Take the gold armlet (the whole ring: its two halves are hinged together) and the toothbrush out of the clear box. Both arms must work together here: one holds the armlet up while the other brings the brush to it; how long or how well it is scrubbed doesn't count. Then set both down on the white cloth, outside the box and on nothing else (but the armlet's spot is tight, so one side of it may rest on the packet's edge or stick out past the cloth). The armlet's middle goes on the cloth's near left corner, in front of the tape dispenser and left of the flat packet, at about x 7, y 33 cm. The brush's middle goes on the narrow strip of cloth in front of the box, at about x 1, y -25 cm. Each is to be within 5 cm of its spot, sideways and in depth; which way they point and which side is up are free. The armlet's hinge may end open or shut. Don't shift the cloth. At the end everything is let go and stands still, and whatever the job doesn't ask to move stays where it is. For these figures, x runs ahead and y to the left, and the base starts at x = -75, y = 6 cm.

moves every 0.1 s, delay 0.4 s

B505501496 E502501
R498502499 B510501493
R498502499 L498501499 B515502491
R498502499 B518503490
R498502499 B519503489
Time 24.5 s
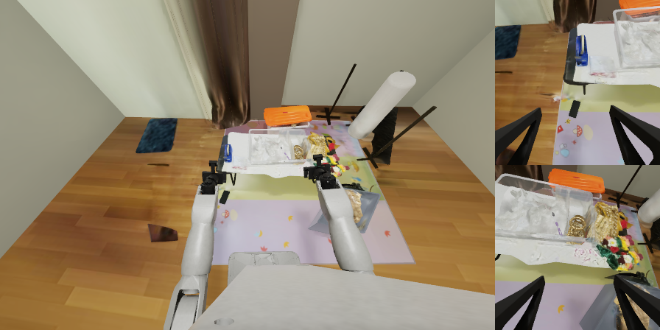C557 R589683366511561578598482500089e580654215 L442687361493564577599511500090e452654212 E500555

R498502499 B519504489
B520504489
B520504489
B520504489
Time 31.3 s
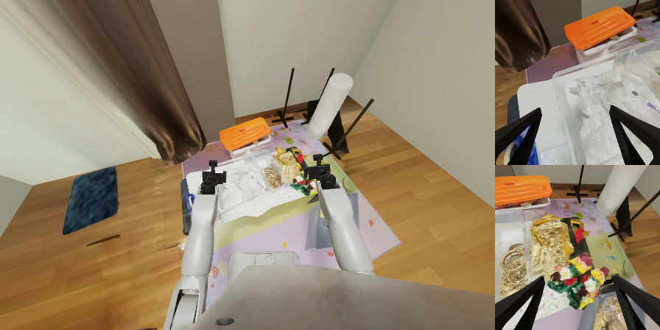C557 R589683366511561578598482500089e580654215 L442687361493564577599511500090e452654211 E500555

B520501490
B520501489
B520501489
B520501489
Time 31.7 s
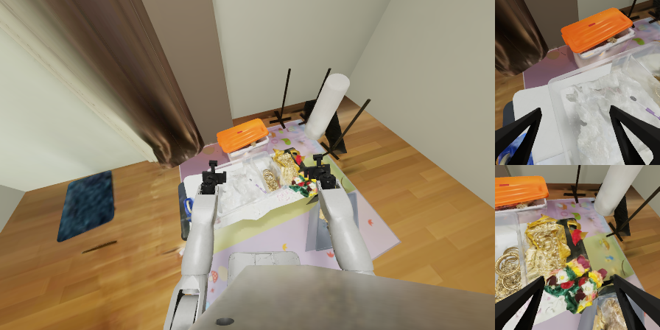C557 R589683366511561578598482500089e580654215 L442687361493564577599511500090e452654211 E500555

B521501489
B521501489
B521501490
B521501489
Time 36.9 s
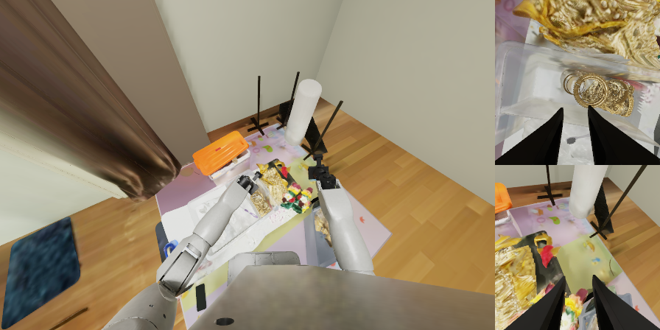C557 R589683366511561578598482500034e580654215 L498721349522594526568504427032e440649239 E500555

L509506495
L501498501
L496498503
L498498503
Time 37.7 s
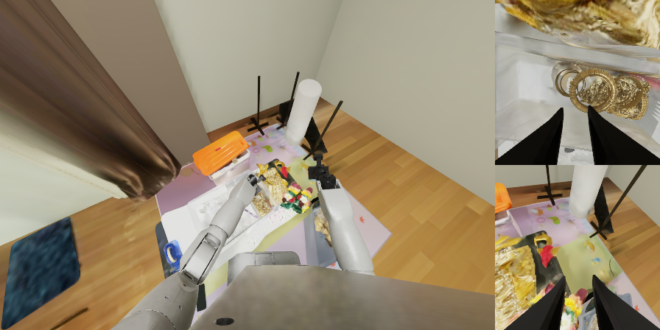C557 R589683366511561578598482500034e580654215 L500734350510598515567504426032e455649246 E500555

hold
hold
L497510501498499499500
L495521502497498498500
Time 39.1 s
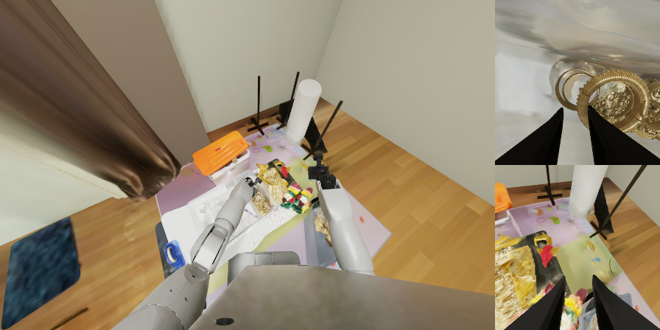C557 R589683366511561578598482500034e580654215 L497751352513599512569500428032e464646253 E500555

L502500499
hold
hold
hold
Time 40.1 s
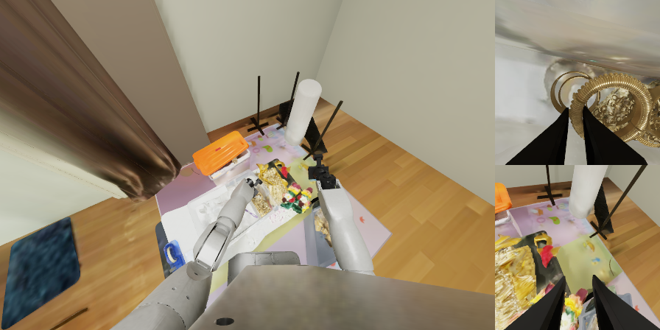C557 R589683366511561578598482500034e580654215 L497754352512599512569500428016e466645255 E500555

L499489500
L499479499
L499463500503501497490
L495456500505501495490
L493450498507501493490
L493448497508501493490
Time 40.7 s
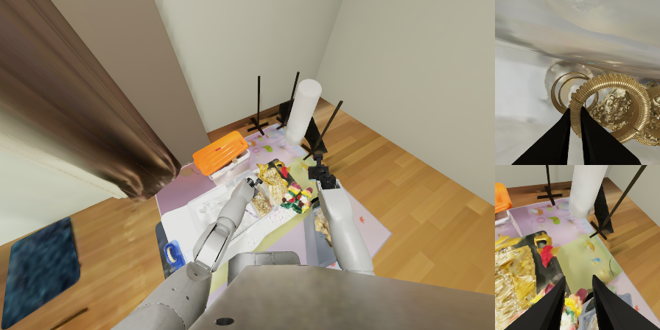C557 R589683366511561578598482500034e580654215 L498751352513598512570499428013e465646253 E500555

R489504496499497500500 L486451489507499493490
R479506492498495500500 L477455481506497493490e477508454
R461512484497490499500 L461474467504493496490e482508443
R453515479496488499500 L451493454501490500490
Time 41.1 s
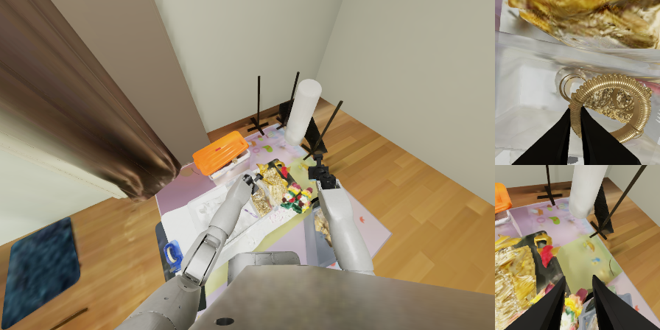C557 R589683366511561578598482500034e580654215 L499733352521596519568500427013e456650243 E500555

R443519474494486499500 L448502444498488500490e485504434
R440520473494485499500 L447502441498488500490e489501432
R436519473494484499500 L444498445499487500490e493498433
R437519472494484498500 L444496446500487500490e495495435
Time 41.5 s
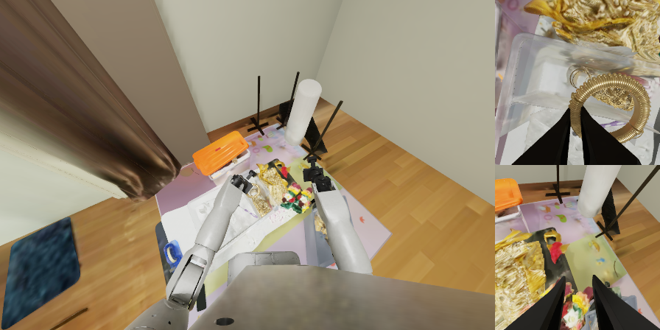C557 R576687361502563577598482512034e581654211 L486716346525592530574501433013e447652225 E500555

R438519472494484498500 L441496445500487500490e498492435
R437518473495484499500 L441497443499487500490e502490437
R438519474495484499500 L443498441499487500490e505488439
R438520474494484498500 L447498442499487499490e508487443
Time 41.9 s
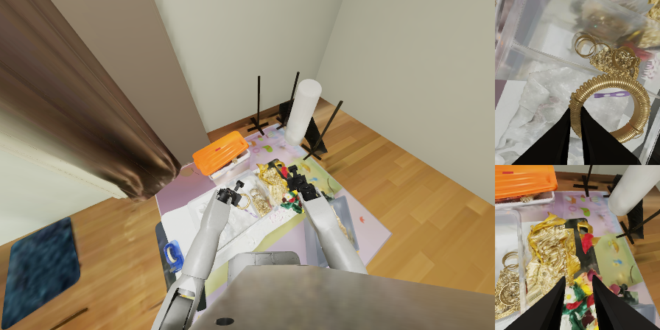C557 R553694352489569571593482532034e582654207 L471717329523592531582499443013e444653206 E500555

R439519476494484498500 L455498449499489499490e510487452
R438517477495485498500e487502512 L461499457499490500490
R438517477495485499500e483502513 L477499471500494499490
R434518476494485499500 L487497483501496499490
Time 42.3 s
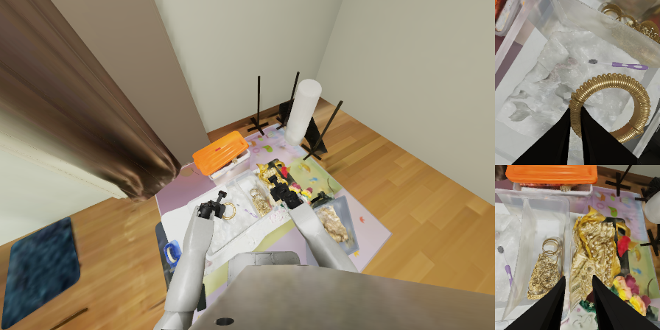C557 R526702340474575561583485554034e582653207 L448715312516593534591501458013e444650186 E500555

R436526476493485498500 L496498493e513499495
R446532483494486496500 L500499498e515502500
R471541493494493494500 L503498502
R490545501495498492500 L504498503
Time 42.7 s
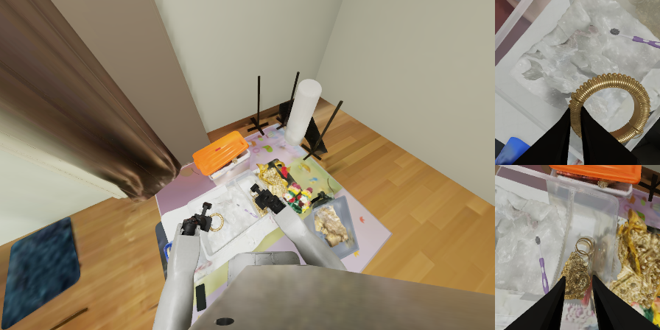C557 R502710329464580548569487572034e579654211 L433715297511593535595501469013e447646173 E500555

R500536504496500493500 L501498502
R499526502497500495500e482499507 L500498502e513503504
R498511501e487499501 L500498502e513503504
R496501500 L500498502
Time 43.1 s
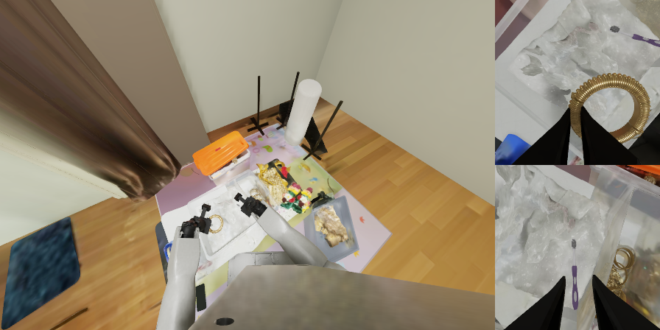C557 R484724321463586535556491582034e571654219 L433715295511593535596500471013e452646172 E500555

R496498499 L506500500
hold
L497500499
L498501499
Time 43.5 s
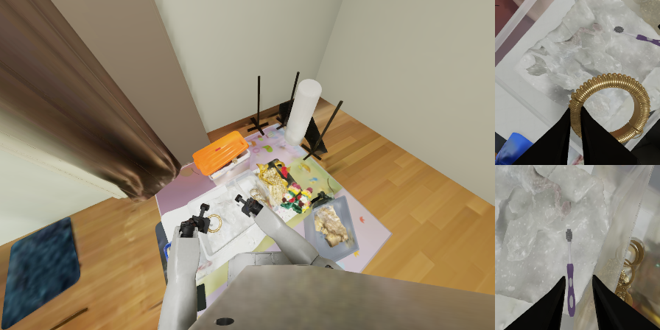C557 R486734322469590532556490582034e566654222 L432714296510593536596501471013e454647172 E500555

hold
hold
hold
hold
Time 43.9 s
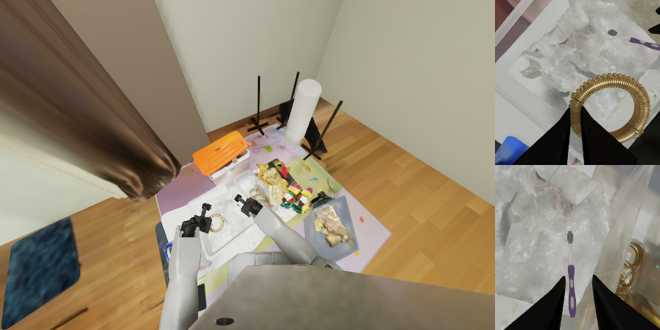C557 R485733322469589532556490582034e565654222 L433714296512593536596500471013e454647173 E500555

hold
R499509498498500497500
R498518496497501495500
R497526495495501492500
R495527497495501491500
R496523500496500492500
R497519503497500493500
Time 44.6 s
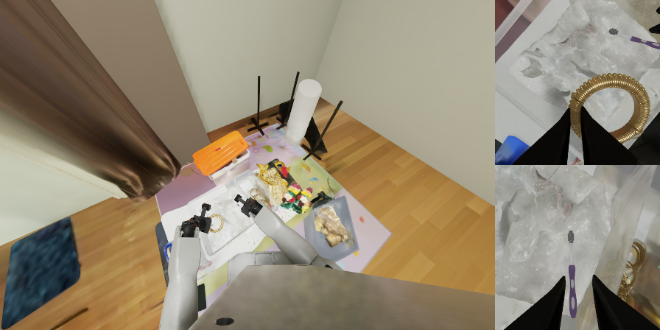C557 R485735322470590531556490582034e564654223 L433714296511593536596500470013e454647173 E500555

R500515502497500495500
R501512503498500496500
R500509502
R499508502499500498500
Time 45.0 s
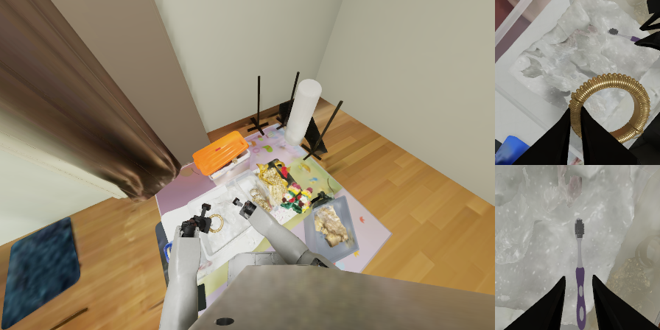C557 R484746320481595524555490583034e557653228 L433714296511593536596500470013e454647173 E500555

R499504501
hold
hold
hold
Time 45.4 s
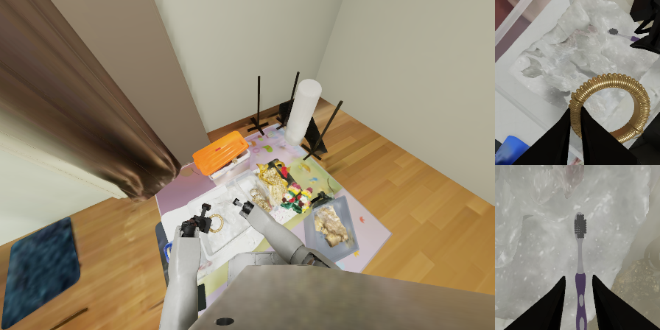C557 R484751320484596522555491583034e554652231 L433714296511593536596500470013e454647173 E500555

R502501500
hold
hold
R501500501501500499466
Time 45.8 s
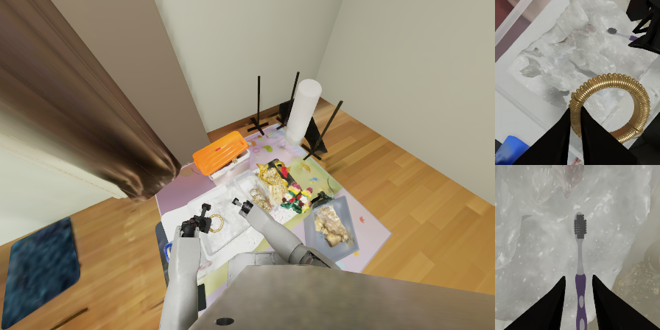C557 R484751321484596522555490583034e553652232 L433714296511593536596500470013e454647173 E500555

R501500501501500499466
R501500501501500499480
R500500499500500500490
R500500499499500500490
R500500500500500500490
R498489501
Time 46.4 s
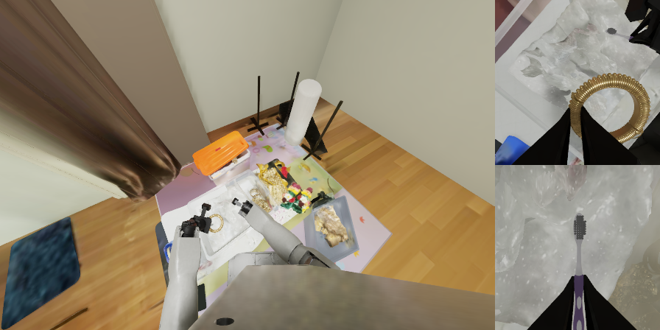C557 R483751321485596523555489583012e552652232 L433714296511593536596500470013e454647173 E500555

R496478502
R492463502499492505490
R488454502498485509490
R491452502498480509490
R495454507500478509490
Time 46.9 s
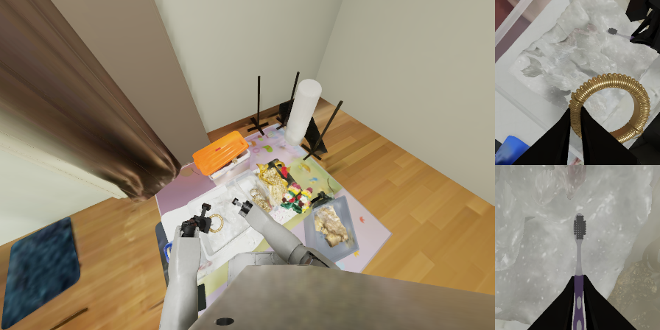C557 R483749320486597522555489583011e554652232 L433714296511593536596500470013e454647173 E500555

R492467501501475506490
R491480495502473503490
R489490488501473502490e512492524
R487491486501473502490e506493521
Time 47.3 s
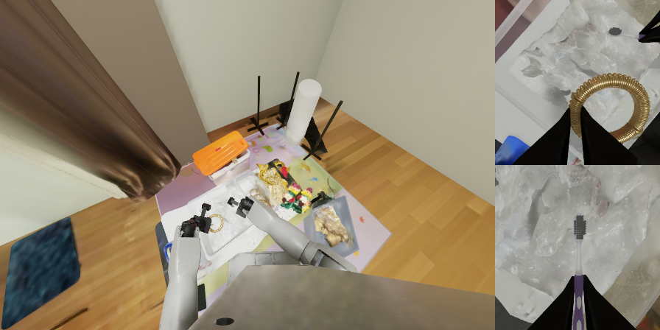C557 R476731317469595510532501595011e566652237 L433714296511593536596500470013e454647173 E500555

R485492485501474502490
R484492483501474502490
R490492494502481502490
R493494498501487502490
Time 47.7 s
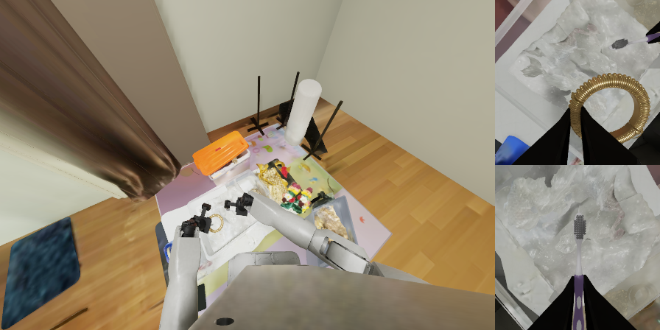C557 R473726312464593499500501600011e574649247 L433714296511593536596500470013e454647173 E500555

R496496500500493501490
R498499499
hold
hold
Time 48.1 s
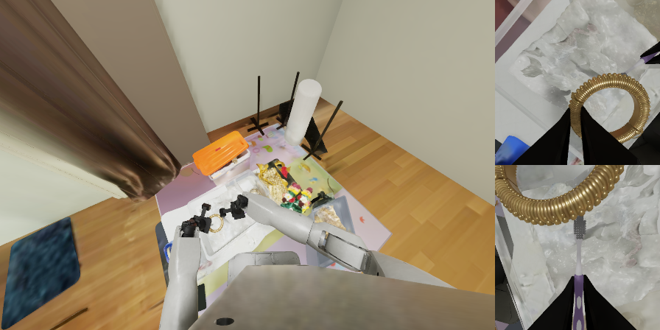C557 R467724305463592488469500595011e575647254 L433714296511593536596500470013e454647173 E500555

hold
hold
hold
R499494498
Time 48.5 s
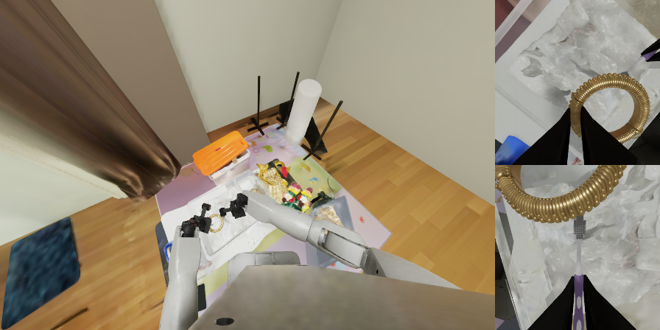C557 R467723306463592486465500594011e575646255 L433714296511593536596500470013e454647173 E500555

R499488496
R499486497
R499487498
R497493499
R493496498
R500498501
R510500505
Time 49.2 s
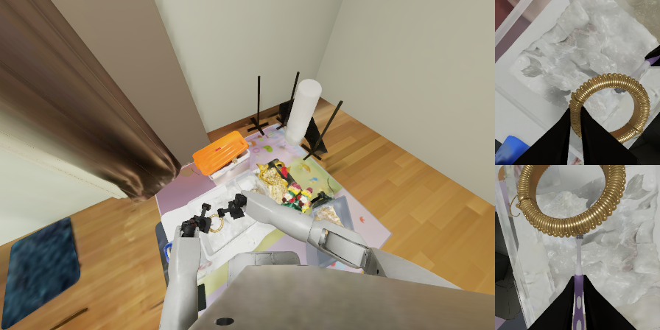C557 R465719304463592486464500593011e575646255 L433714296512593536596500470013e454647173 E500555

R504500502
R493498498
R497498500
R502497503
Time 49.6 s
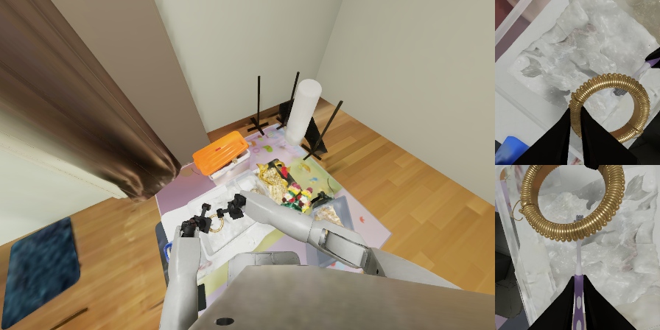C557 R465718303463592486464500593011e575646255 L433714296512593536595499470013e454647173 E500555

R507500503
R506500502
R503500502
R500498501
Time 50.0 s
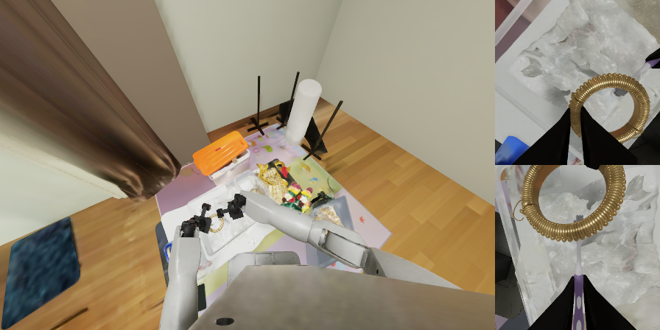C557 R464718303463592486465500593011e575646255 L433714296512593536595499470013e454647173 E500555

R500498501
R500499501
hold
hold
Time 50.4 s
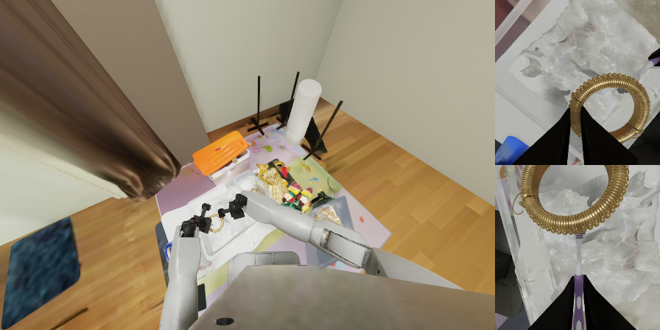C557 R466719304464592486465500594011e576646255 L433714296512593536595499470013e454647173 E500555

hold
R505505503
R510511505500499500490
R523514503502498500490 L494501489499500500490
R535516501505497499490 L488502479498499500490e508496489
R548511494507497498490 L478504461496498501490e509491478
R554506486509496498490 L473507450495497501490
R556503480509495499490 L473509439495498500490
R557503480509495499490 L467510433494498501490
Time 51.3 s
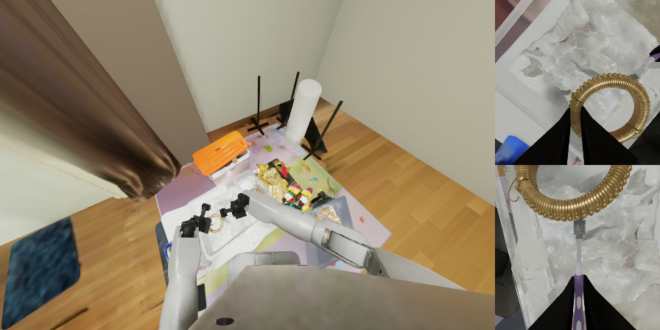C557 R472721306463592488462497592011e582645254 L431714293512593535595499470013e455646170 E500555

R558502482510495499490 L462509429493497502490
R557502482510495499490 L464509430493498501490e502478466
R556503481510495499490 L465508432494498501490e504479470
R557504480510495499490 L463508433494497501490
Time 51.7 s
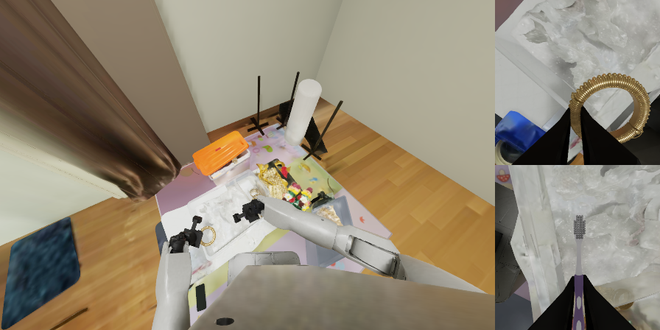C557 R488722302464593496457487589011e598644250 L421717276509595531597499474013e456641161 E500555

R547520483507496499490 L467516435494496501490
R538536486505497499490 L467523436493496500490
R520548492 L467539450495494500490
R505550493 L471551466499493500490e504513516
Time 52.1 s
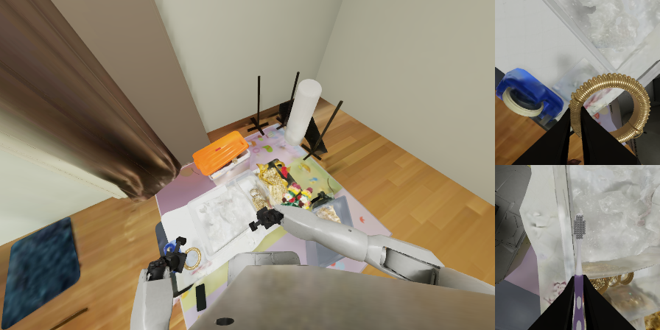C557 R509721297463593508452473583011e618639242 L404719250505597523597501477013e455633149 E500555

R497545497 L478554483500493500490e504521526
R494536498 L486550494501493499490
R495525498 L492536499501496499490
R497519498 L494525500501497499490
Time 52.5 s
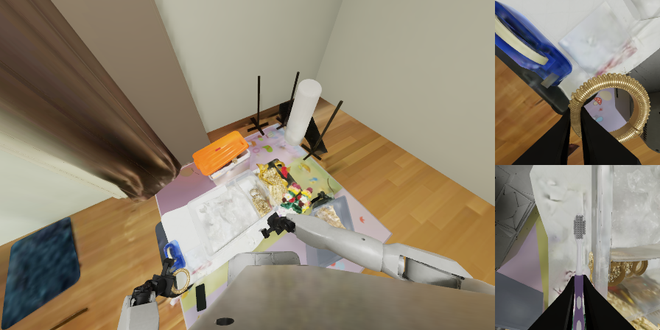C557 R522734294464592513449468580011e625636236 L391731227503599516599500484013e455630145 E500555

R499510498 L495510500
R499504498 L495503499
R499501498 L498499500
R499501498 L498499500
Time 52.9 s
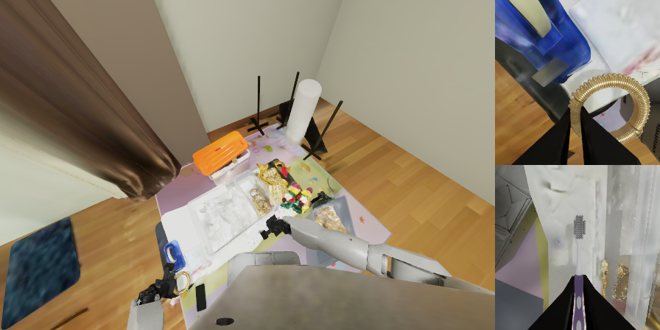C557 R521747294464592513449469580011e618640236 L387748223502599517600499491013e455637153 E500555

R499502498
R499501498
hold
hold
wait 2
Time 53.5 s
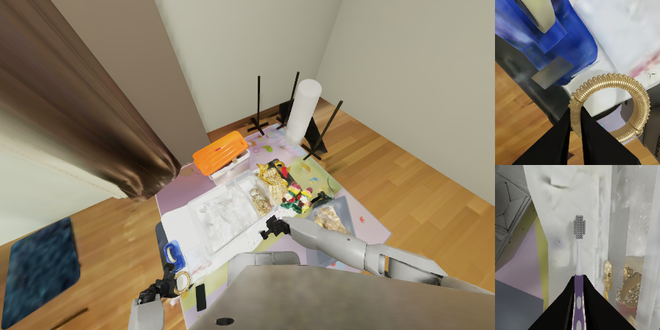C557 R521749294464592513449469580011e617640236 L385750223502598517600499493013e455638155 E500555

R501509500 L500509501
R502518501 L499518502
R502522499 L499522502
R501520499 L500519506
R499515499 L500514506
R499511500 L501512504
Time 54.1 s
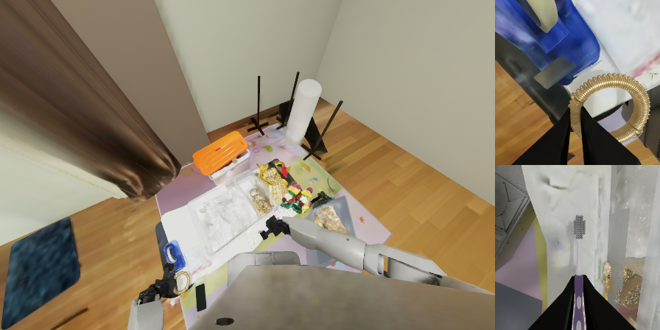C557 R521750294463592513449468580011e616641236 L385752222502598517600500493013e454638156 E500555

R500506500 L502507502
R500502500 L502503502
L501501502
L501501502
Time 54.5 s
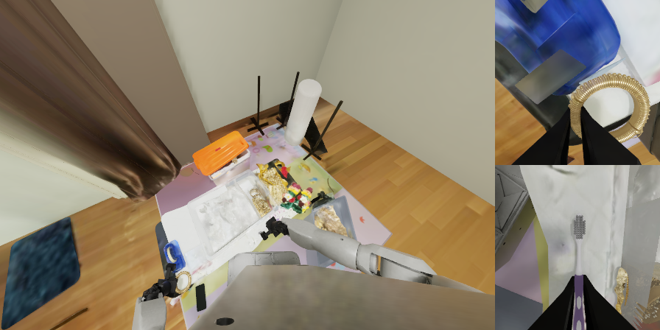C557 R521758294464592513448468580011e612643236 L384759222502598517600500493013e453640160 E500555

L502501502
L501501502
L501501501
hold
L501501502
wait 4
R500499500500500500517 L501500501500500500518
R500499500500500500517 L501499502500500500518
R502491498500500500515 L501491501500500500516
R504484495 L500482499
R507474493 L501472494
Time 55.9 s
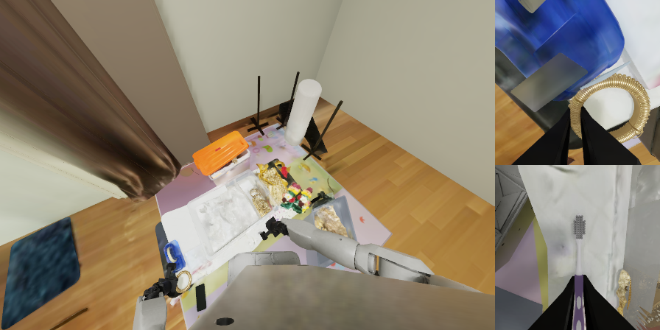C557 R521758294464592513449468580012e612643236 L384760223502598517600499493014e453641160 E500555

R514469492 L504467489
R516468493 L506466486
R516470494 L506469486
R512477496 L504476489
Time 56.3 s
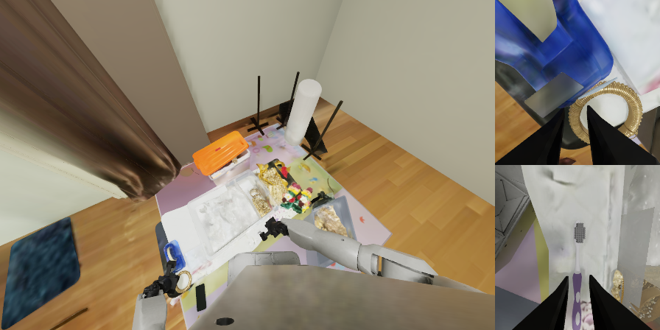C557 R520754293463592513448468579026e614642235 L384756226501598518600500492029e453640159 E500555

R508483496 L502482491
R505492498 L501490493
R503497500 L500495494
L500498495
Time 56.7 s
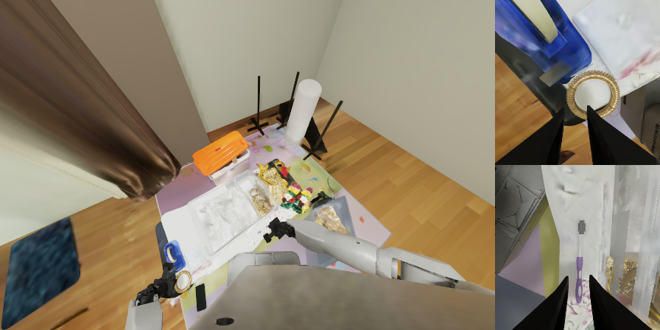C557 R525743290463592513448468579026e624637233 L386744223501598518600500492029e456636152 E500555

L499498496
L499498496
L499499498
hold
